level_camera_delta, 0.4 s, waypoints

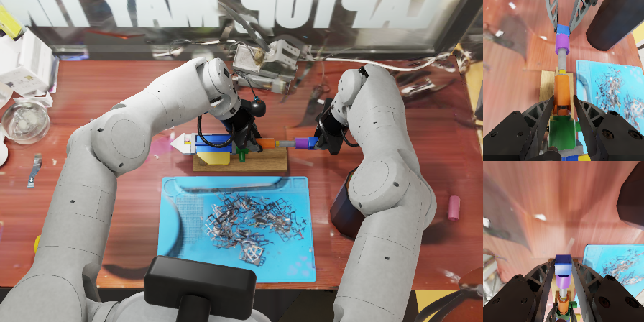R 195 1040 528, -27 96 0, 1 0 -100, 26. L 46 1037 525, 48 86 -16, 3 -20 -98, 36. Camera 1121, 0 91 42, 100 0 0

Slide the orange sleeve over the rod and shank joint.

R500500500500500500474 L503497499553501500501
